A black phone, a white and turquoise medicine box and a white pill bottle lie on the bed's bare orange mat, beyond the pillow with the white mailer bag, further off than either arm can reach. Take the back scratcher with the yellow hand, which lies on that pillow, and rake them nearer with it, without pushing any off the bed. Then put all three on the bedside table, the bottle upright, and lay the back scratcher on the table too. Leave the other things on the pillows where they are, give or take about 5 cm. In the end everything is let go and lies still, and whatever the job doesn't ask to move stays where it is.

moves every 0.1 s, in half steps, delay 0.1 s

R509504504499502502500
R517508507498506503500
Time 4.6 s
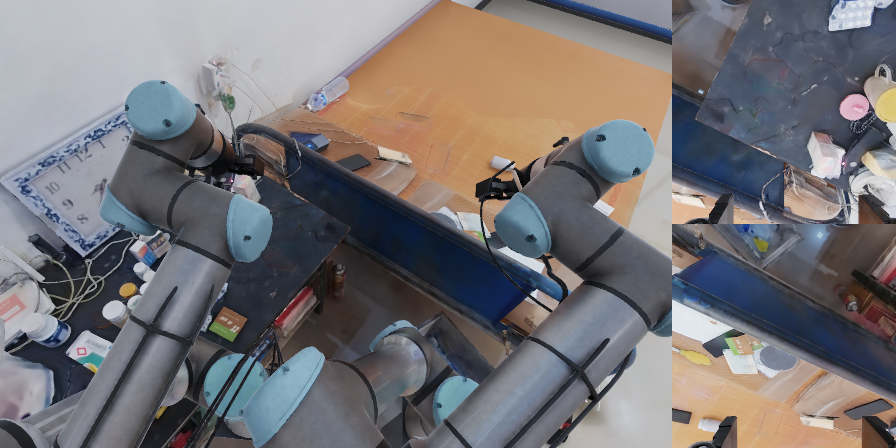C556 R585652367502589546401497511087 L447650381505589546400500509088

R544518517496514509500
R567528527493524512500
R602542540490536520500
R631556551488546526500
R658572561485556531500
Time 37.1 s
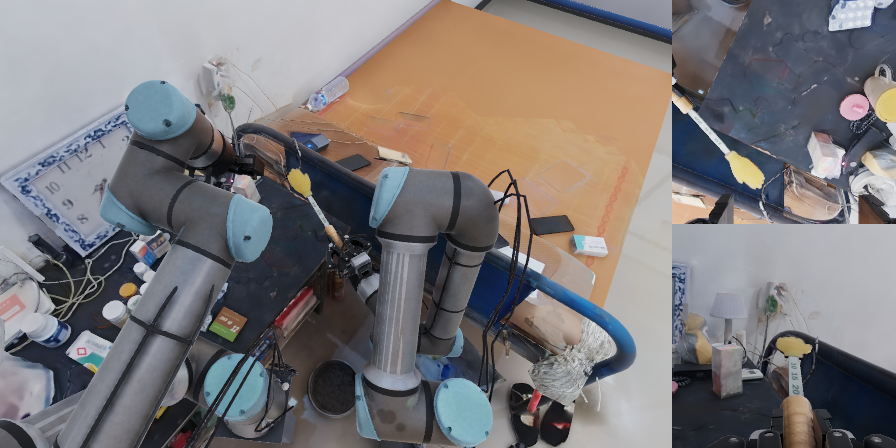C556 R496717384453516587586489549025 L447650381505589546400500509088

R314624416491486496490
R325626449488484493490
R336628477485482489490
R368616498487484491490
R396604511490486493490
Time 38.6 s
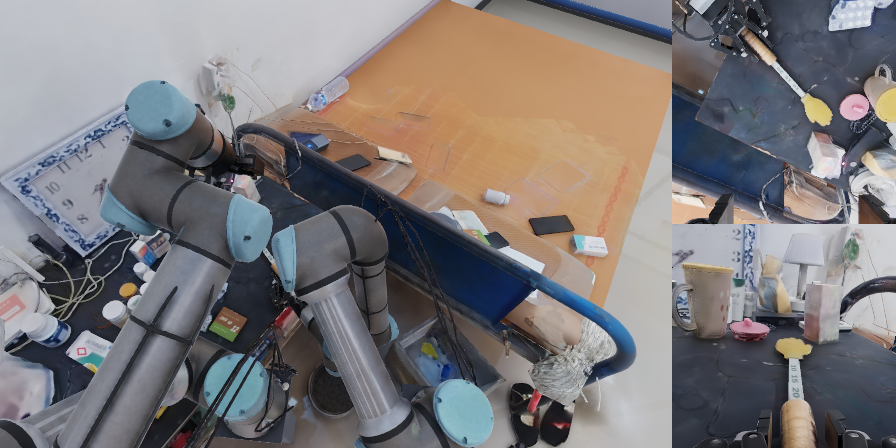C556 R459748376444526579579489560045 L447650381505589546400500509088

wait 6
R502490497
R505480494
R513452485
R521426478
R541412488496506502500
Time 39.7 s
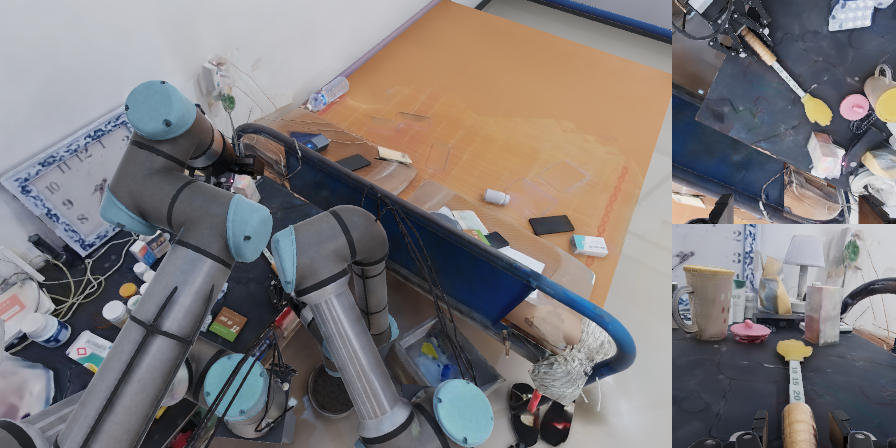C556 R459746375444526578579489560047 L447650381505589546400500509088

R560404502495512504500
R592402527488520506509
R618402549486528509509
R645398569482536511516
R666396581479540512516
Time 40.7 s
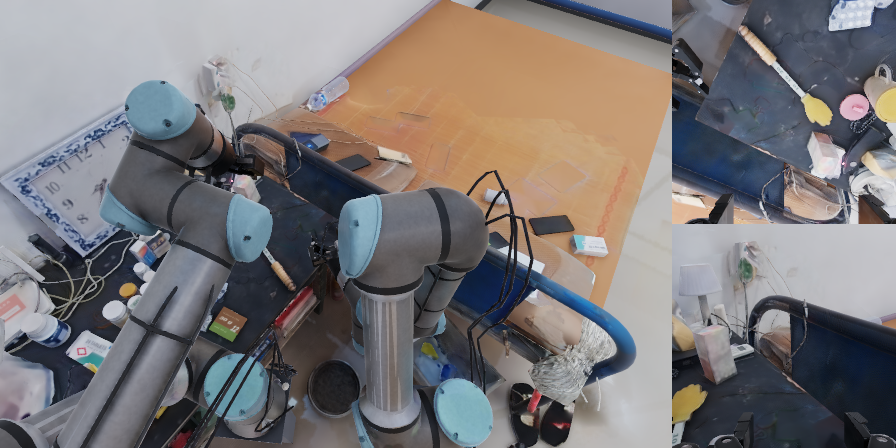C556 R496717391466536587594505534069 L447650381505589546400500509088

R707410589475550514510
R712418586475550514511
R715422585475550514509
R720432582475550514509
R723440578475550514506
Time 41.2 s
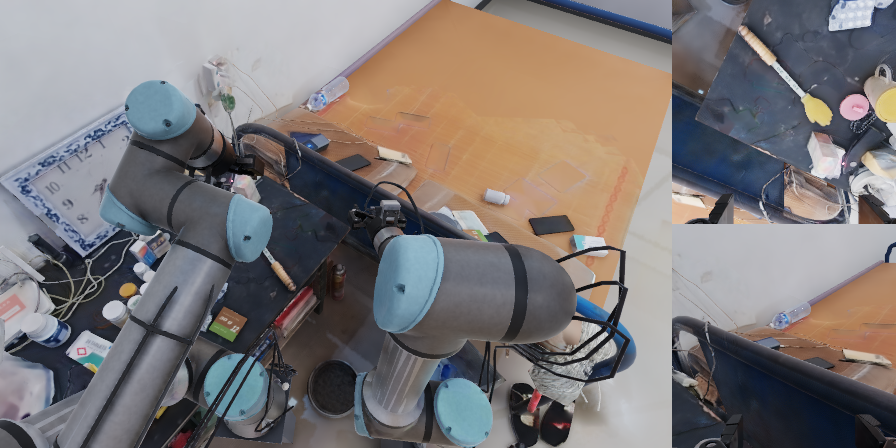C556 R527704405486546588599514508081 L447650381505589546400500509088

R729454573475550514505
R731468570475550514500
R733492564475550514500
R736510561475550514500
R732534558475550514500
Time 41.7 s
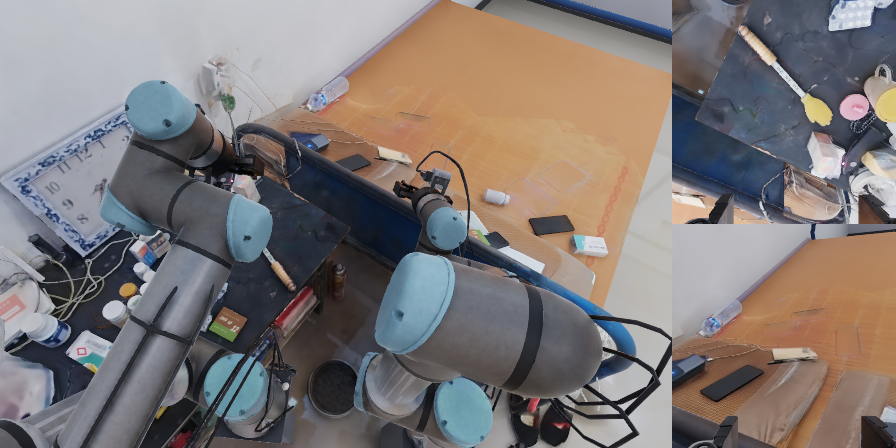C556 R561699417505557582596521480087 L447650381505589546400500509088

R731554557475550514500
R726572553475550514500
R723584554475550514500
R720596552475550514500
R715604551473550513500
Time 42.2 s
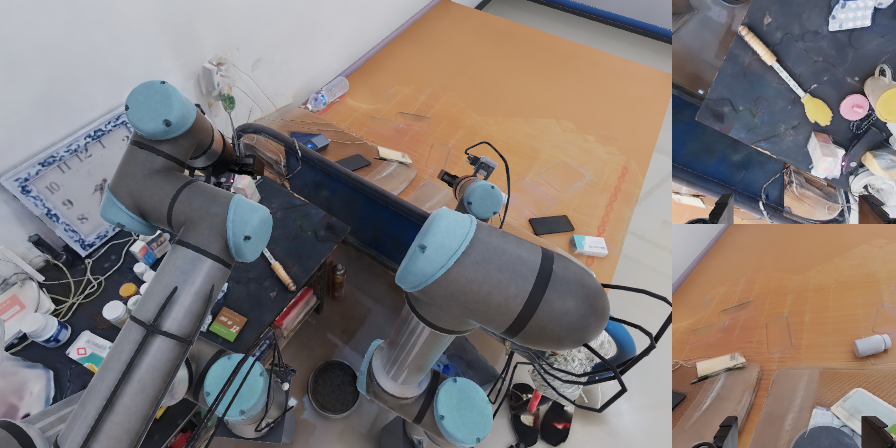C556 R595707426520569570585523453087 L447650381505589546400500509088

R712612548473550513500
R709616549473550513500
R708622548475550514500
R705626548475550514500
R702630546475550514500
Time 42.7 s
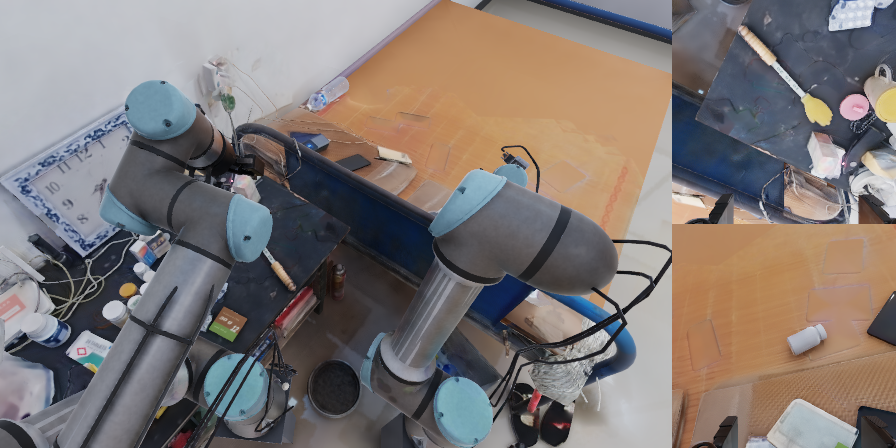C556 R627724434531579553568520430087 L447650381505589546400500509088

R699632546475550514500
R697636545475550514500
R696638544473550513500
R694640543473548513500
R693640541473548513500
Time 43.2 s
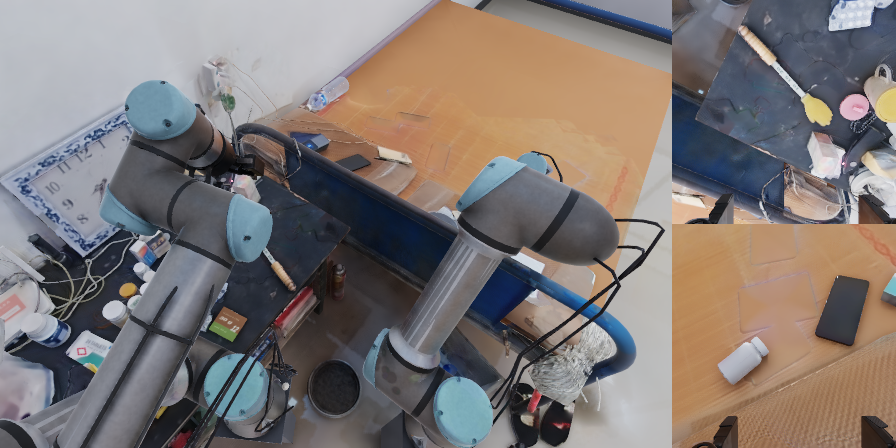C556 R656744441536587533546514413087 L447650381505589546400500509088

R685638541476546512500
R679634539477546511500
R656618534480540510500
R635604529483536510500
R603578521487526508500
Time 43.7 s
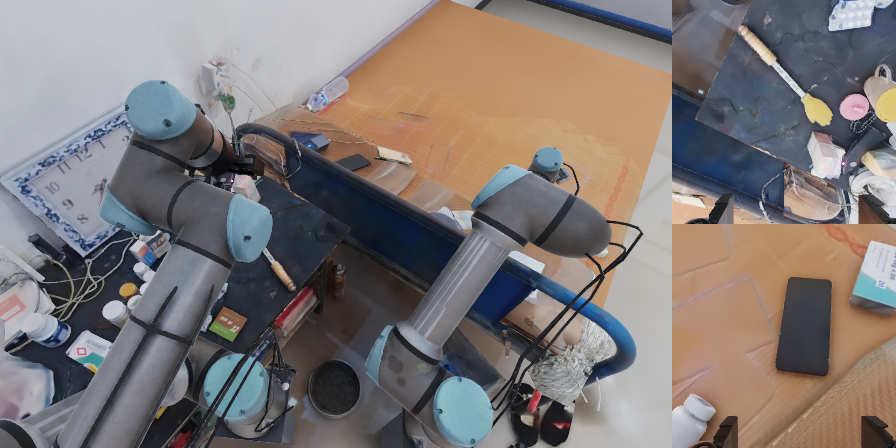C556 R681762447536592515526506404087 L447650381505589546400500509088

R577558514489520505500
R550536507493512502500
R530522502496508502500
R517512500
R510506500
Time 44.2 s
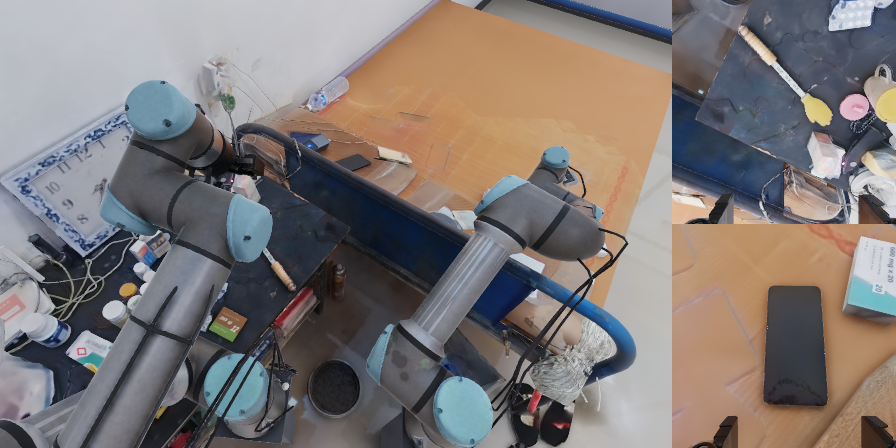C556 R694772450534594505514500401087 L447650381505589546400500509088

R507502498
R504500498
R504500498
hold
hold
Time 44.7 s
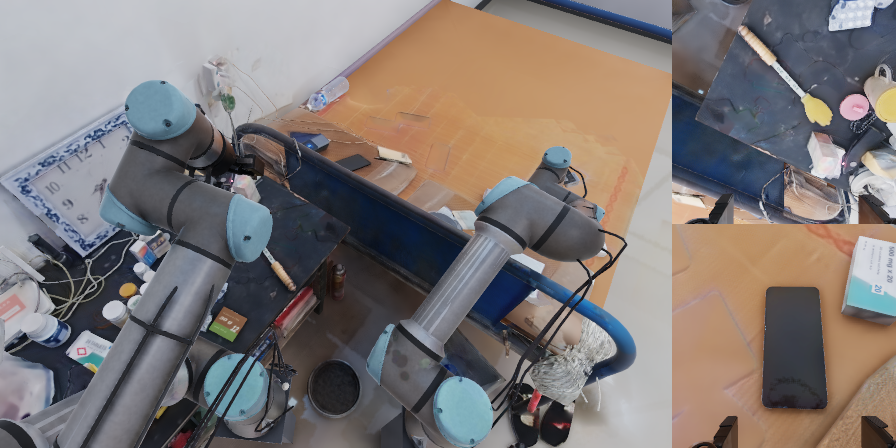C556 R695773450534594505513500401087 L447650381505589546400500509088

R506508499
R509516501
R525542503
R540564507
R559594508
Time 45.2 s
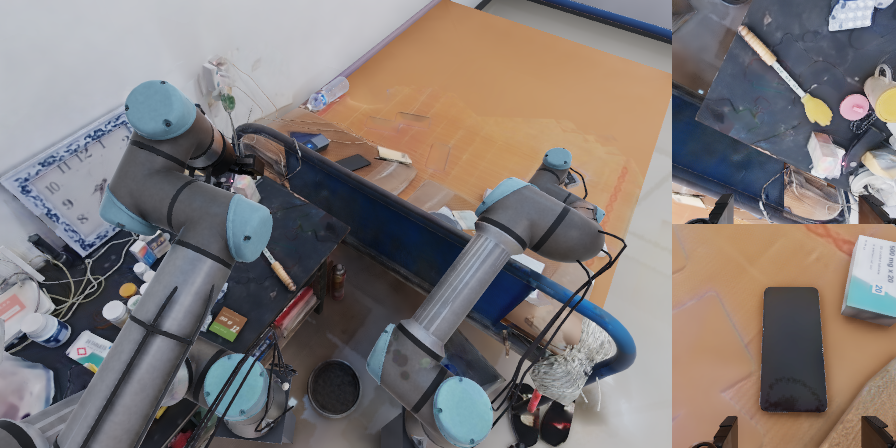C556 R696775450534594504513500401087 L447650381505589546400500509088

R572616510
R572620510
R565616510
R547596507
R531578505
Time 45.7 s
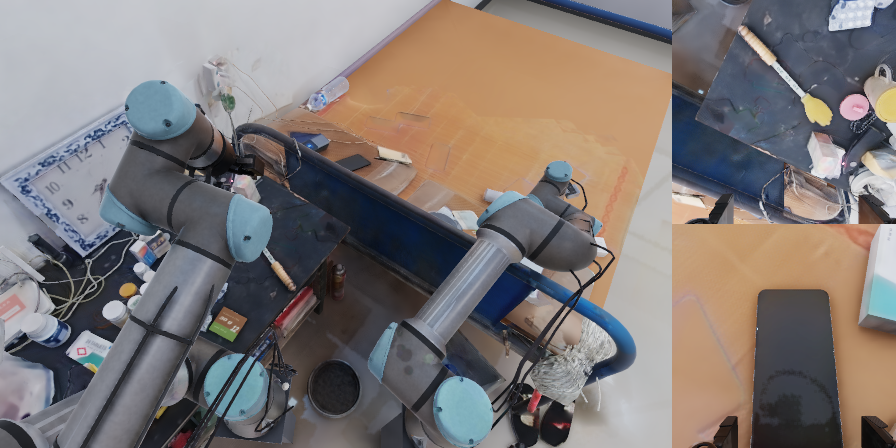C556 R706791451534594504513500401087 L447650381505589546400500509088

R519558504
R513546502
R506530502
R503518502
R502510501
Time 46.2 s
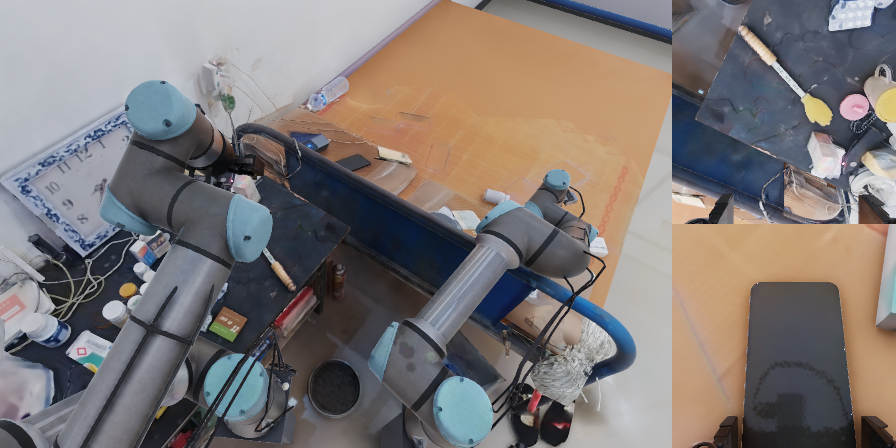C556 R710799452534594504513500401087 L447650381505589546400500509088

R500504503
R500502503500500500460
R503500502500500500460
R502500501500500500460
hold
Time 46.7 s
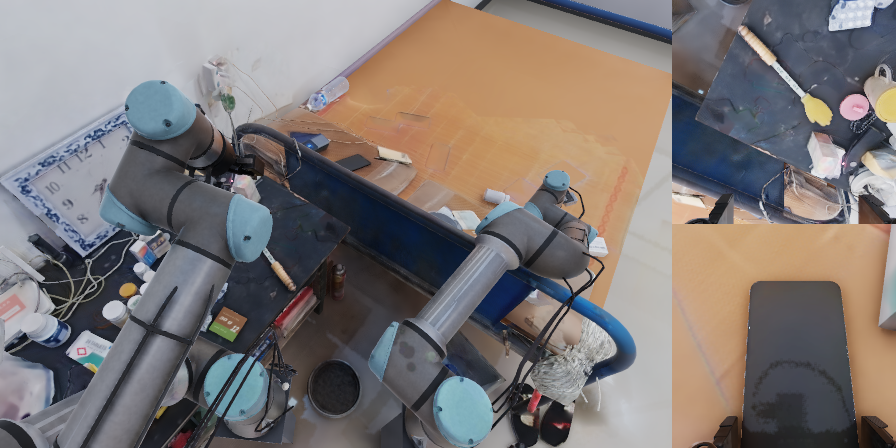C556 R710800452534594504513500401082 L447650381505589546400500509088

R497490498500500500460
R494478498500500500460
R489450495500500500460
R485422494
R477400491
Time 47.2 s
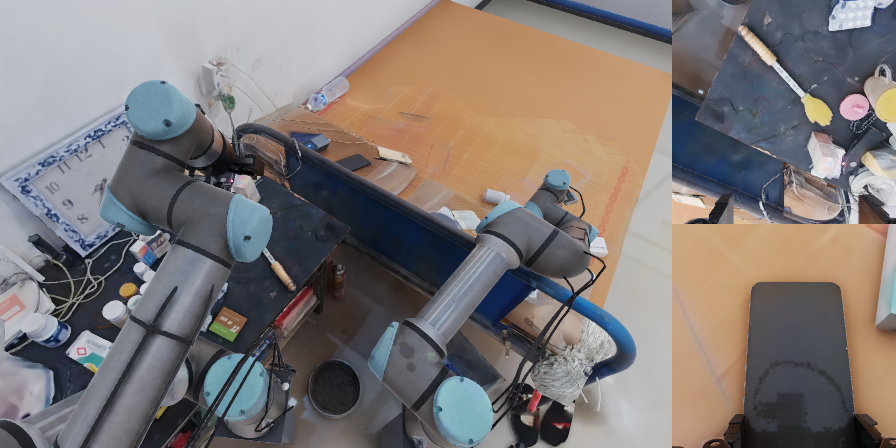C556 R710798451534594504513500401077 L447650381505589546400500509088

R471390486
R472402487
R475418490
R483444493
R488464496
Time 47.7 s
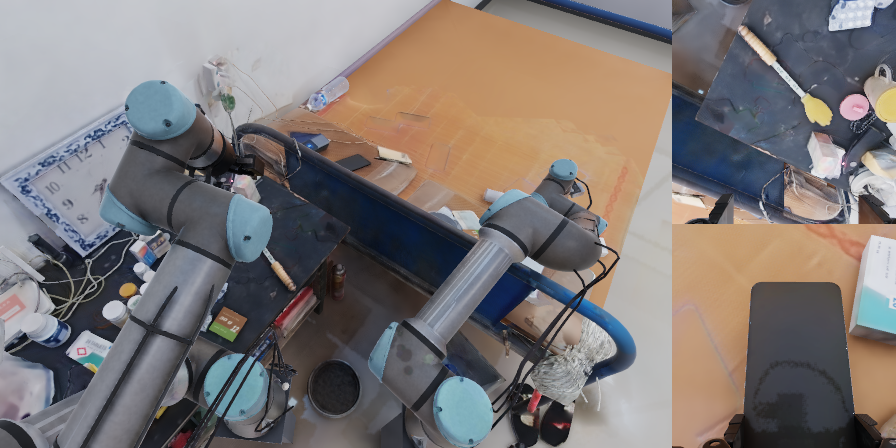C556 R707785450534594504513500401077 L447650381505589546400500509088

R492480497
R496488499
R497492500
R499496502
hold
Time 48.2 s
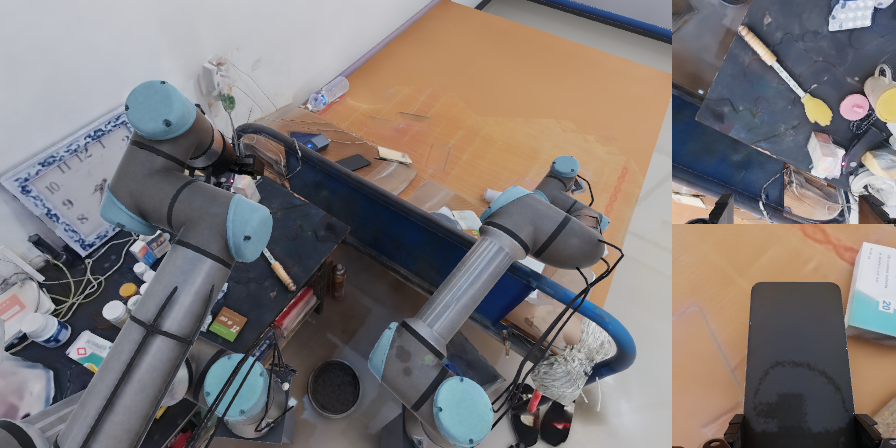C556 R705781449534594504513500401077 L447650381505589546400500509088

hold
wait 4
R500504500
R498504499
hold
hold
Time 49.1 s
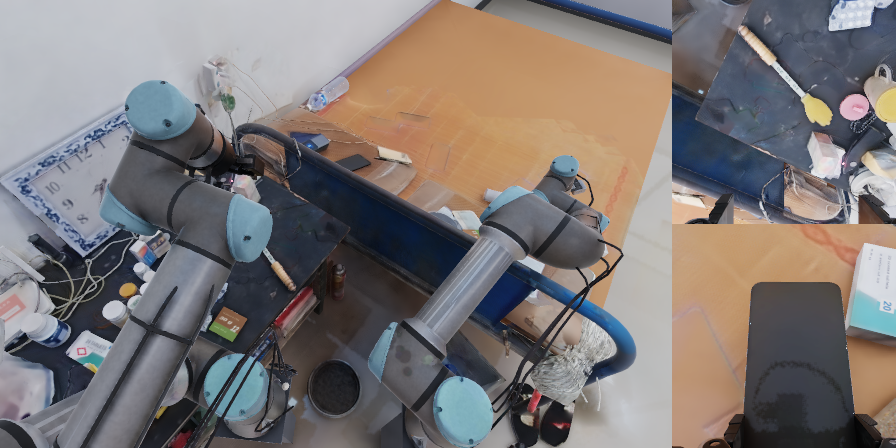C556 R705781449534594504513500401077 L447650381505589546400500509088

hold
R492494497500498500490
R485488497500494500490
R463470493500488500490
R444450492500482500490
R412426488500472500490
R387406482500464500490
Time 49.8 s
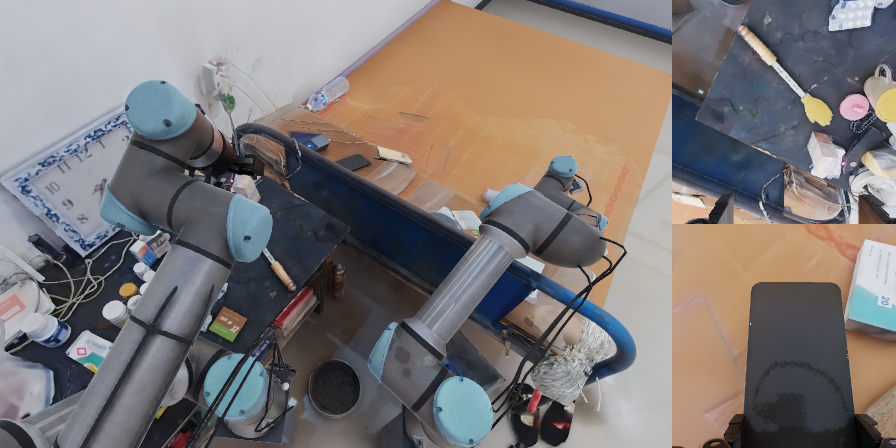C556 R701779448533594505517500401077 L447650381505589546400500509088

R360386477501454498490
R341370473501448498490
R328362471501444498490
R319356470501442498490
R316356467500442500490
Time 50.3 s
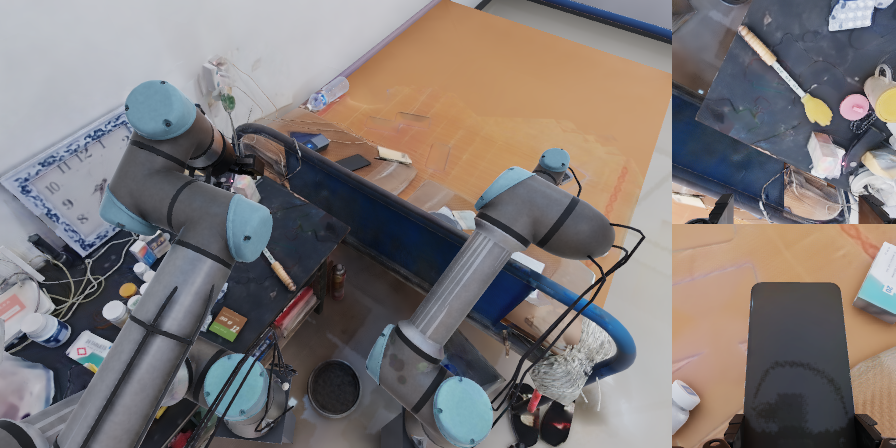C556 R681763445531594513539500408077 L447650381505589546400500509088

R313356468500442500490
R312356466500442500490
R312358466500440500490
R310360465502440501490
R308362464500440500490
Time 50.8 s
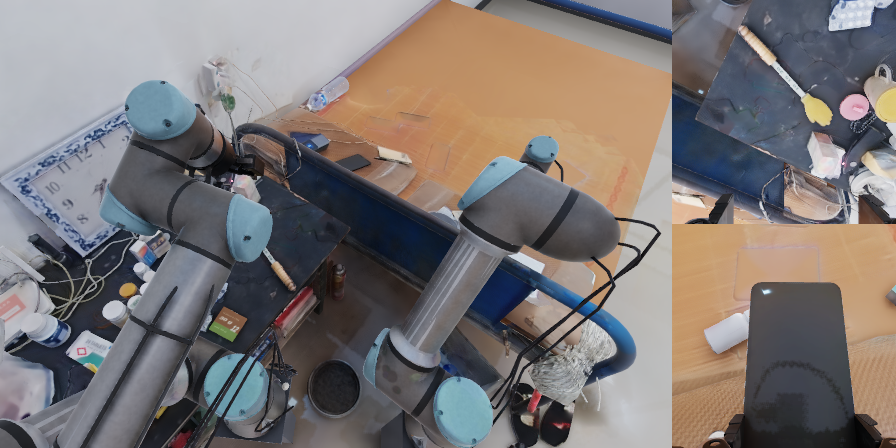C556 R653741440526594522565500424077 L447650381505589546400500509088

R307366463502440501490
R305368462500440500490
R302372459500440500490
R300374458500438500490
R299378457500438500490
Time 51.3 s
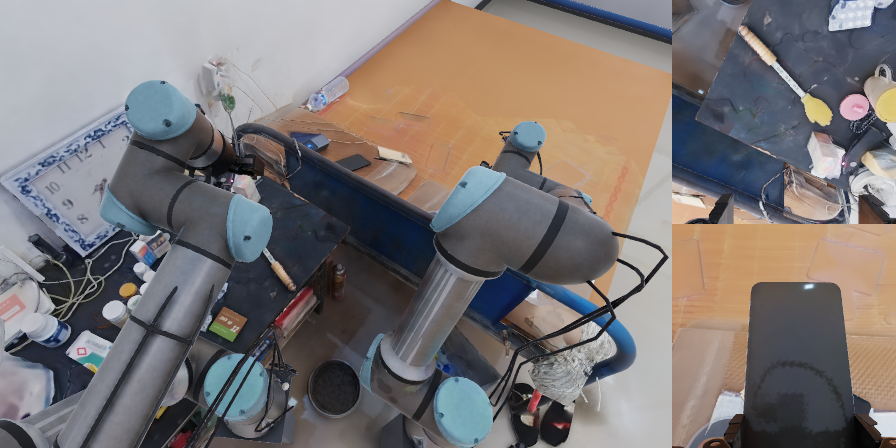C556 R624721435518594529585500448077 L447650381505589546400500509088

R297382456500438500490
R293390455502438501490
R291394454502438501490
R286404450502438501490
R285412449500438500490
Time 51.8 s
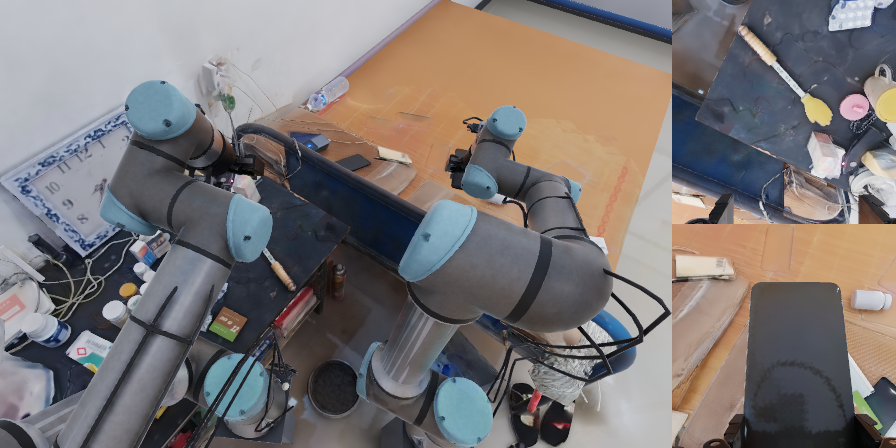C556 R593704429507594533597500477077 L447650381505589546400500509088

R280428446501438498490
R276442443501438498490
R275466442500438500490
R273486441500438500490
R275516442500436500490
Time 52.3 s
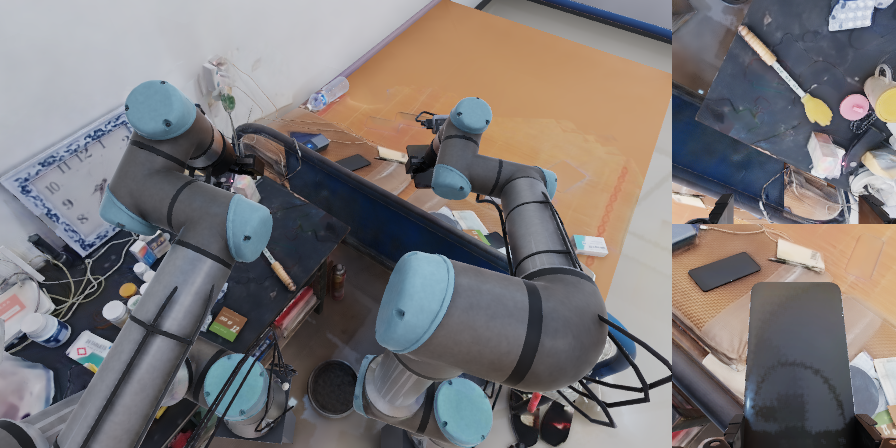C556 R560694421497594534600500510077 L447650381505589546400500509088

R278540445500434500490
R286572450500432500490
R293596458502432501490
R309624467500432500490
R320644472500432500490
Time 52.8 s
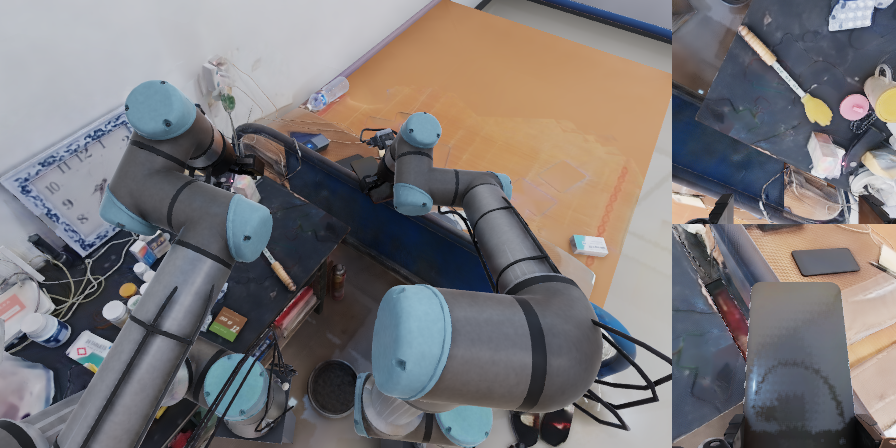C556 R527701414486594531590500543077 L447650381505589546400500509088

R337664480500434500490
R350678485500434500490
R370680492500440500490
R386680496502444501490
R409668503502458501490
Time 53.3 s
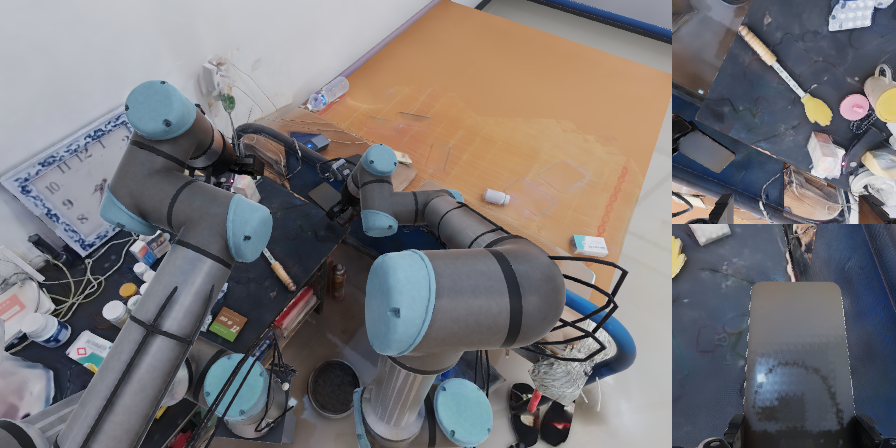C556 R503726412476594524571500570077 L447650381505589546400500509088

R427658509502470501490
R449632509500482500490
R464608508500490500490
R478580506
R486558505
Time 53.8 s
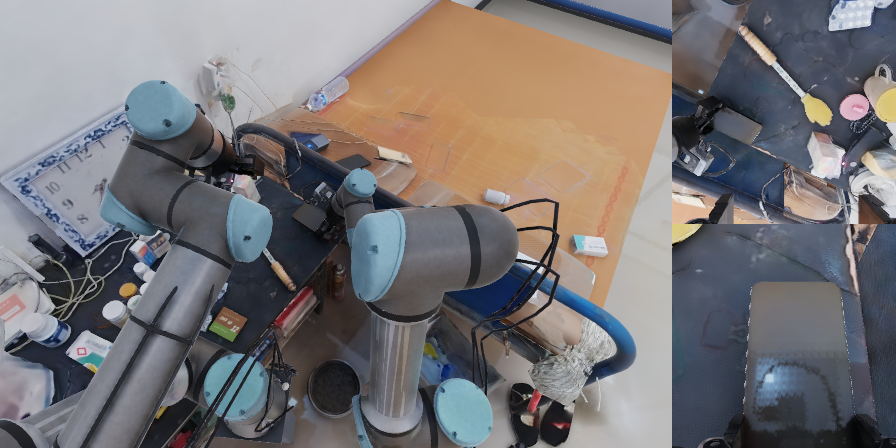C556 R493748412473594520560500580077 L447650381505589546400500509088

R492536504
R495520504
R498512503500498500514
R499508502500500500510
R499504502500500500510
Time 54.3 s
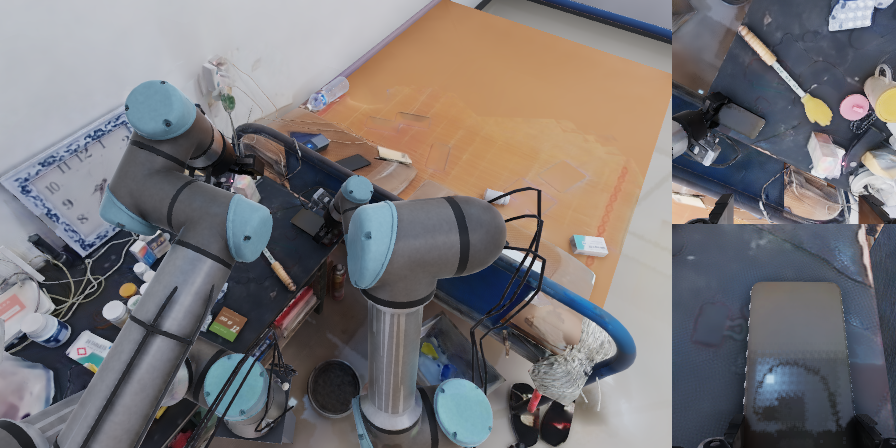C556 R492754413472594520559500581077 L447650381505589546400500509088

R499502502500500500510
R499500502502500501510
hold
hold
hold
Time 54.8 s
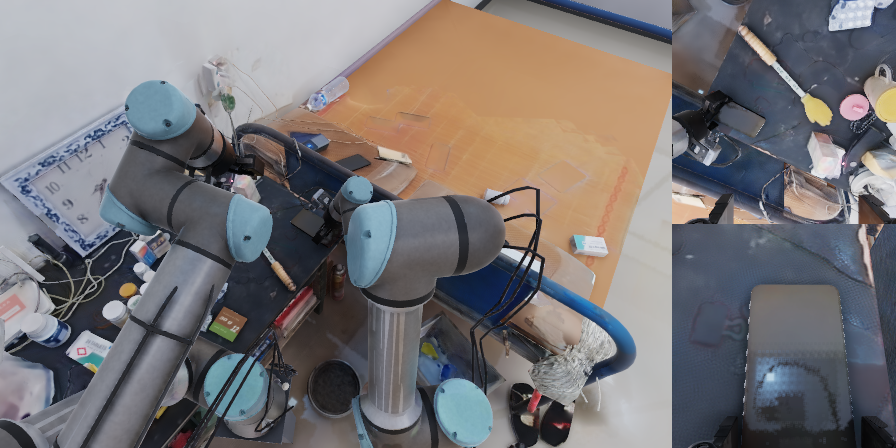C556 R492754413472594520559500581087 L447650381505589546400500509088

hold
hold
R503490500
R503480500
R504452498
R505426496
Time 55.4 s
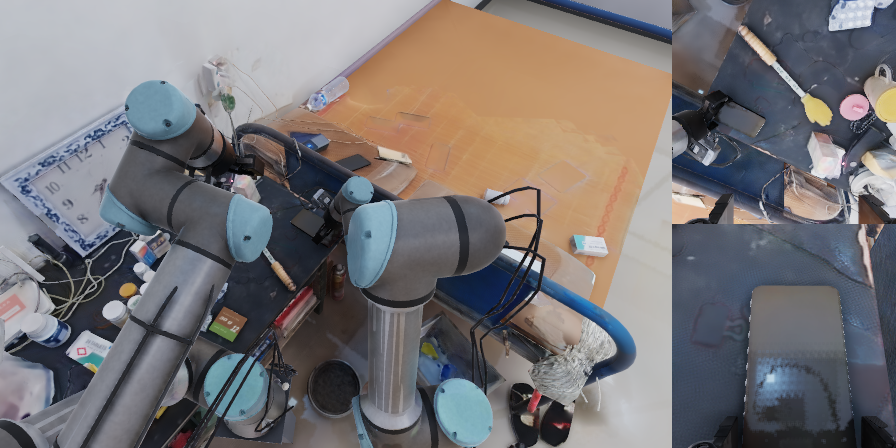C556 R492754413472594520559500581087 L447650381505589546400500509088

R512400497500502500500
R520382497500506500500
R540372497502516501500
R555368496502526501500
R585358495503540502500
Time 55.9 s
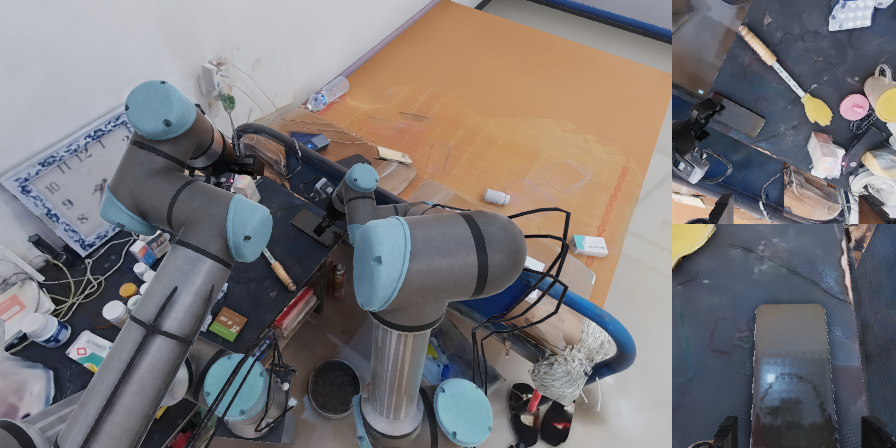C556 R494740412472594521561500579087 L447650381505589546400500509088

R610350496503552502500
R637348496503562502500
R657346496505568504500
R676358500505572504500
R691370503505574504500
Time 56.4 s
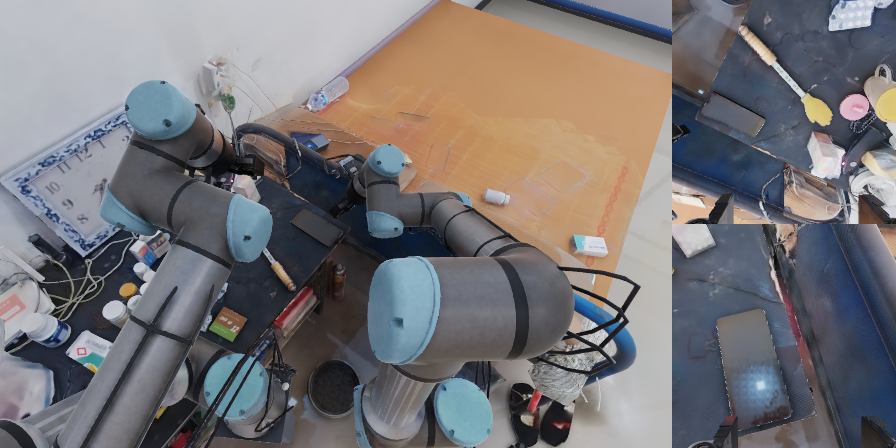C556 R511717412478593530580500560087 L447650381505589546400500509088

R704390505505574504500
R713408510505574504500
R723432514505572504500
R727450517505572504500
R732472521505570504500
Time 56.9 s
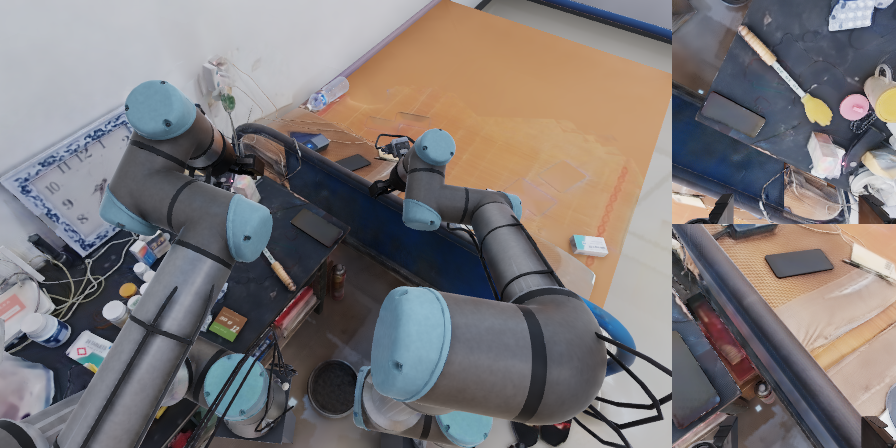C556 R542702414489592538597501526087 L447650381505589546400500509088

R734488522505570504500
R736506523506568502500
R736522523506568502500
R732540521506568502500
R731550520505570504500
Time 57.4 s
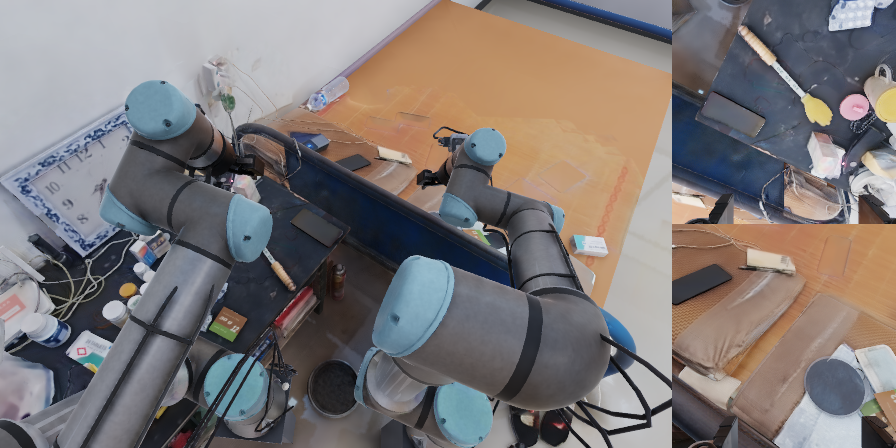C556 R573701417501591542600502493087 L447650381505589546400500509088

R728562520505570504500
R726570519505570504500
R725578518505568504500
R720584517505568504500
R719590516505568504500
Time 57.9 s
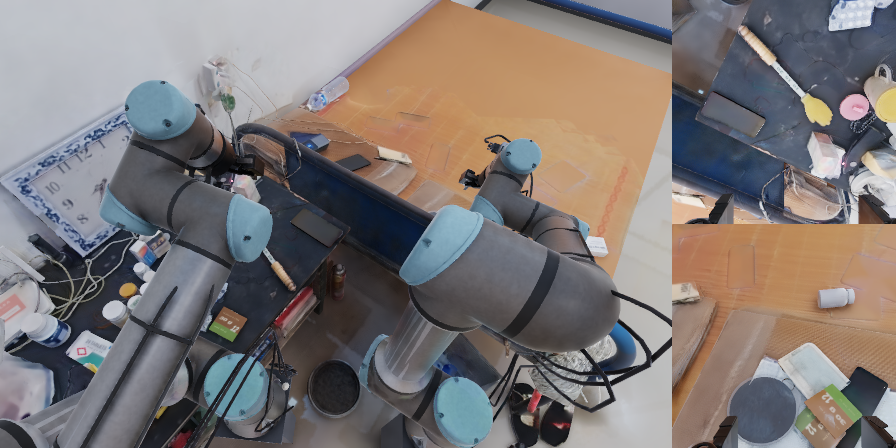C556 R611711420515590541589505455087 L447650381505589546400500509088

R717594515506568502500
R715598514506568502500
R714602512506568502500
R713606514505568504500
R711608513505568504500
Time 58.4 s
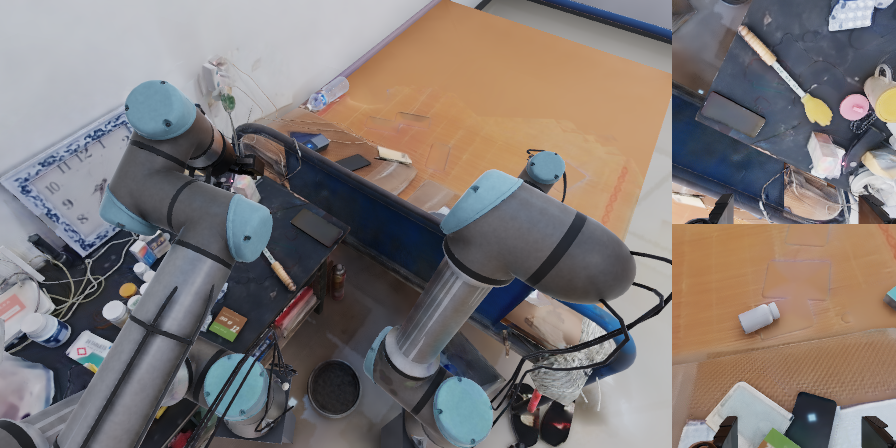C556 R643725423528589536568508427087 L447650381505589546400500509088

R708612513505568504500
R707614512505568504500
R707616512505566504500
R705618511505566504500
R705620511505566504500
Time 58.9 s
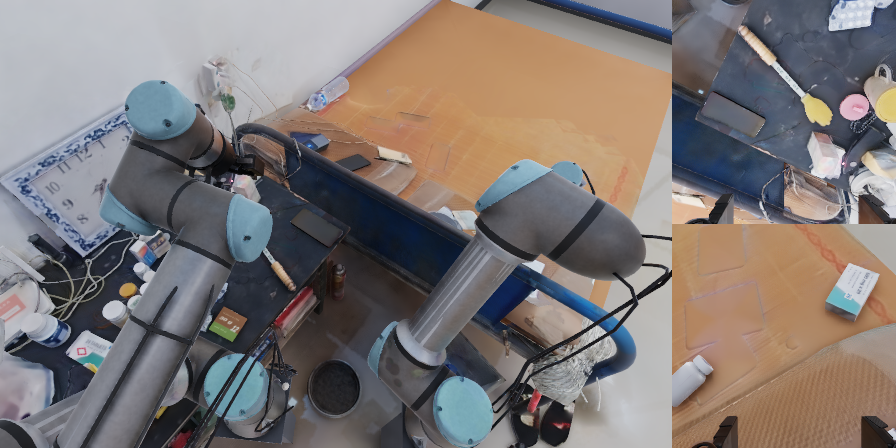C556 R674742425537589527538512408087 L447650381505589546400500509088

R703622510505566504500
R695618508505564504500
R685612508503562502500
R661598506503554502500
R640586505503548502500
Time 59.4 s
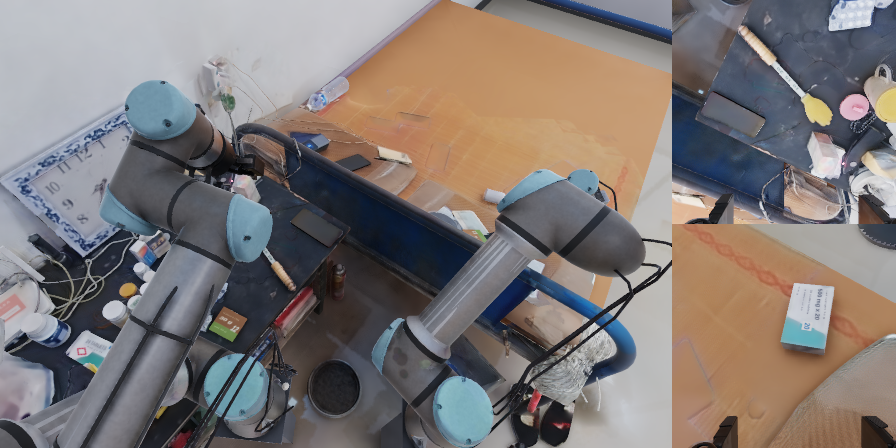C556 R704760426542589515506514401087 L447650381505589546400500509088

R606564503502536501500
R579548503502526501500
R550530502500516500500
R530516502500510500500
R517508500
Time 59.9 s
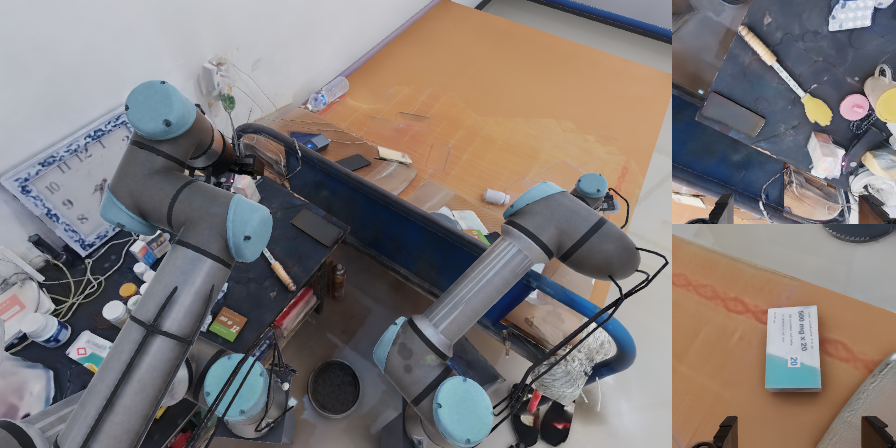C556 R719770427544590509488516402087 L447650381505589546400500509088

R510502500
R506500499
hold
hold
R509506501
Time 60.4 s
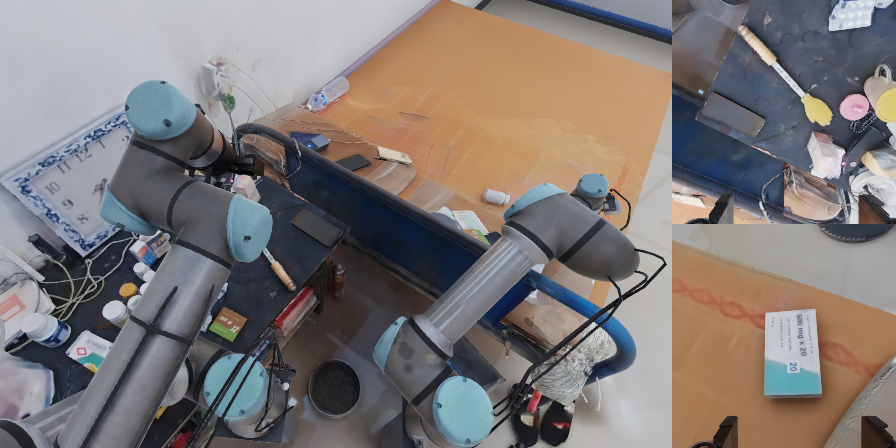C556 R721771427544590508486515402087 L447650381505589546400500509088

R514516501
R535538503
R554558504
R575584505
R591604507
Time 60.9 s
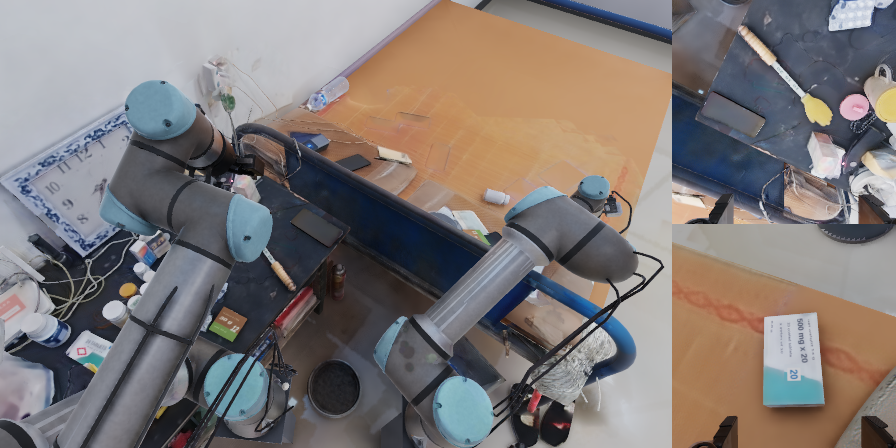C556 R725775427544590508485515402087 L447650381505589546400500509088

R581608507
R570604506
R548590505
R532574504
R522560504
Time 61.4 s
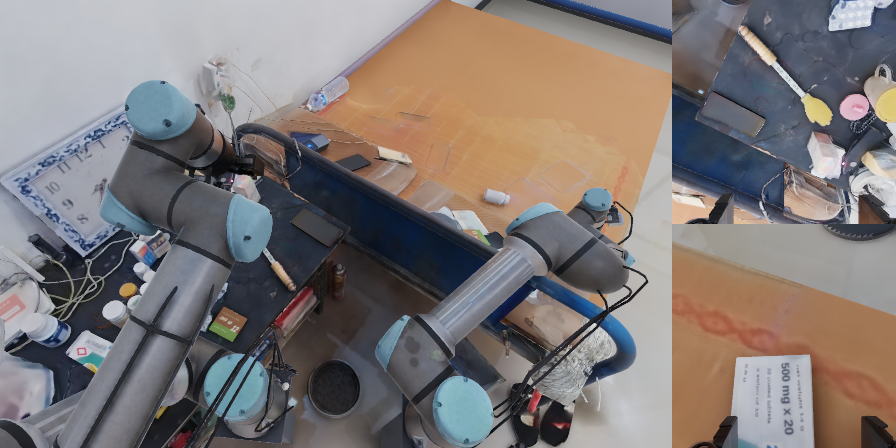C556 R736789428544590507485515402087 L447650381505589546400500509088

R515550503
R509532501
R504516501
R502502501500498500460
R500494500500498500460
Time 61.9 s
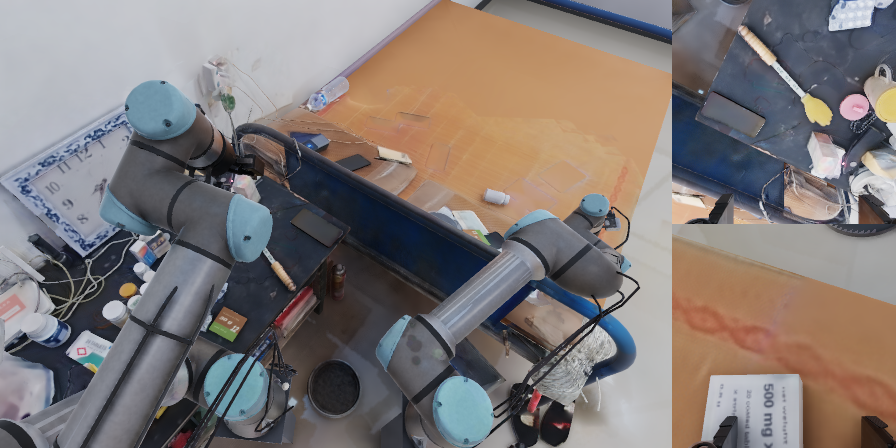C556 R739796428544590508485515402087 L447650381505589546400500509088

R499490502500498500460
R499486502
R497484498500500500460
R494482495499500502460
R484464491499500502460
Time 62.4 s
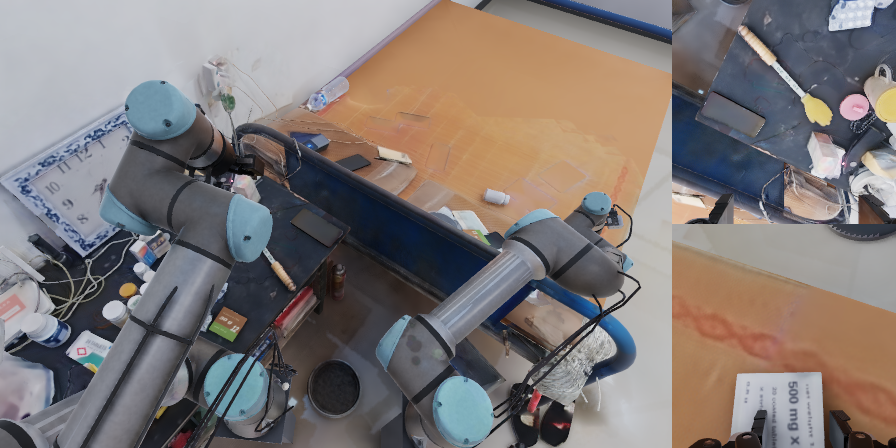C556 R739793429545589509486516402048 L447650381505589546400500509088

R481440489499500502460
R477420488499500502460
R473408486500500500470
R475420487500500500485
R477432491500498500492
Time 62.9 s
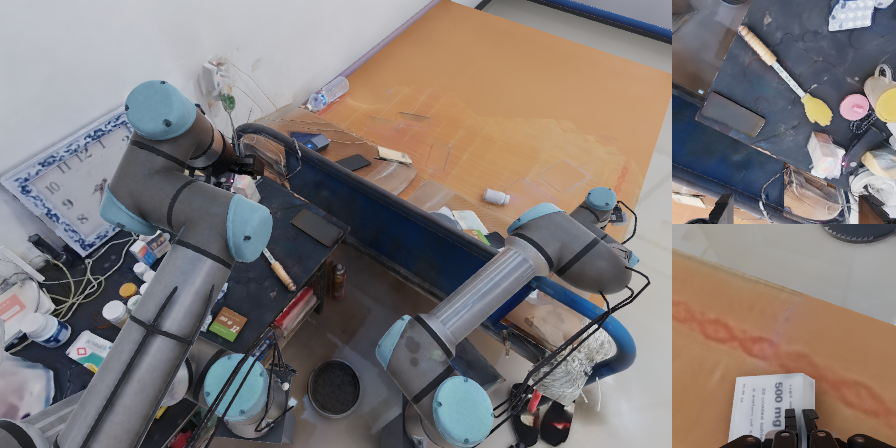C556 R737785427544590508486515402006 L447650381505589546400500509088

R482454494500498500495
R487470498
R492482501
R494490501
R496492502
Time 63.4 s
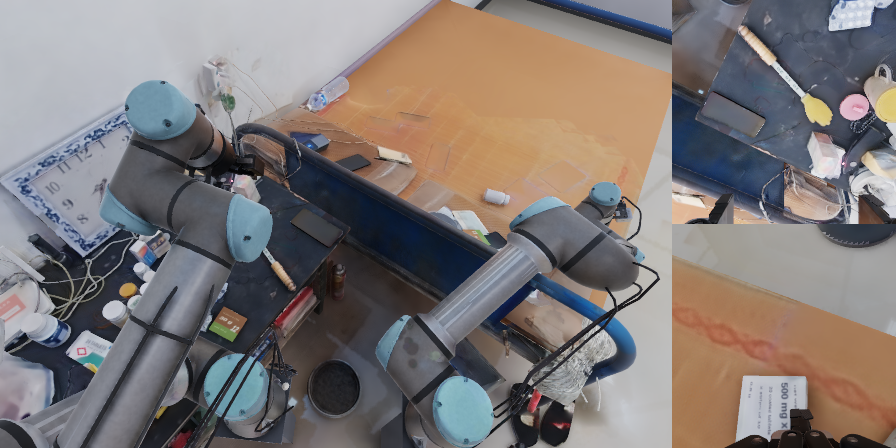C556 R735779426544590508486515402000 L447650381505589546400500509088

R496496502
R498498503
hold
hold
hold
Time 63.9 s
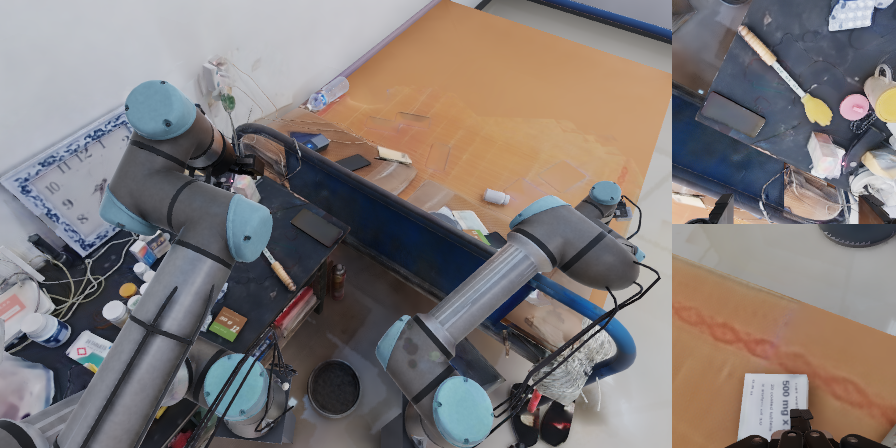C556 R734778426544590508486515402000 L447650381505589546400500509088

hold
hold
R496498502500502500514
R489496505500502500506
R469492515497504500526
R452484522494504501526
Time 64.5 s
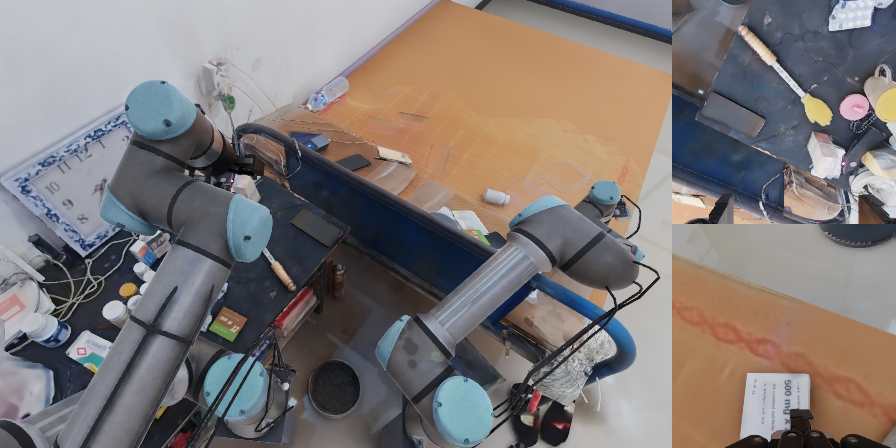C556 R734778427544589508486516402004 L447650381505589546400500509088

R429476533492506501540
R411470541490508503540
R407468543490508503540
R408468542490508503540
R425474535492506501540
